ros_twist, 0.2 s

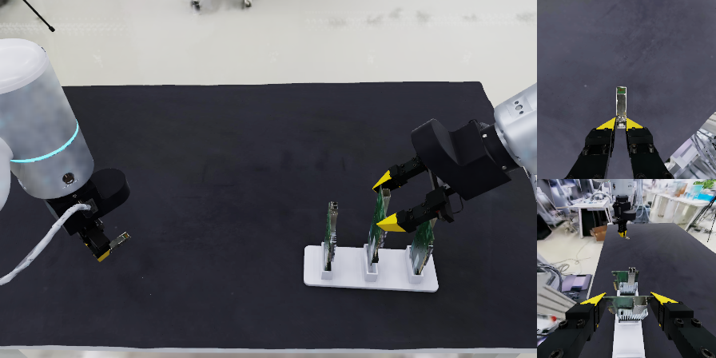R 512 -161 181, 8 70 -71, 99 -11 0, 63. L 540 308 59, -1 0 -100, -74 -67 1, 12. Camera 110 12 696, 67 0 -74, -4 -100 -3

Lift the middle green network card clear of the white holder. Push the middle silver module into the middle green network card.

right_twist: {linear: {x: -0.002, y: 0.003, z: 0.000}, angular: {x: 0.00, y: 0.00, z: 0.00}}
right_gripper: {position: 0.047}
left_twist: {linear: {x: -0.001, y: -0.002, z: 0.000}, angular: {x: 0.00, y: 0.00, z: 0.00}}
left_gripper: {position: 0.000}
